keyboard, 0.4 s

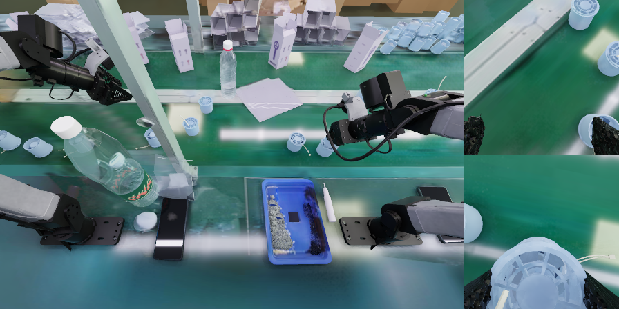R 332 464 354, -8 89 44, 98 0 18, 50. L -339 386 470, 52 72 46, 66 0 -75, 79. Camera 556, 0 85 52, 100 0 0

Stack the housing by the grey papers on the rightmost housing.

R> f8 s1 x42 L> w1
